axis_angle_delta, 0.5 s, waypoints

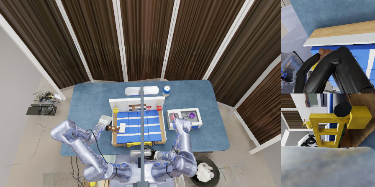R 186 -17 100, 72 69 0, 0 0 -100, 60, tips -22 84 133, -33 133 147, -31 77 88, -46 80 76, -61 81 63. L 328 239 165, -32 -31 -90, 94 -24 -25, 30, tips 19 92 116, 42 119 139, 32 81 73, 48 82 65, 64 82 55. Camera -92 9 1389, 51 -2 -86, -3 -100 0

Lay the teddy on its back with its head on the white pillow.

right position: 0.0 -0.1 0.0; rotation: -0.04 -0.45 -0.89 0.2; gripper: 6.8; thumb: 0.0 0.1 -0.1; index: 0.0 0.0 0.0; middle: 0.0 0.0 0.0; little: 0.0 0.0 0.0
left position: 1.1 -7.3 0.3; rotation: 0.42 -0.15 0.89 12.2; gripper: 0.0; index: 0.0 0.0 0.0; middle: 0.0 0.0 0.0
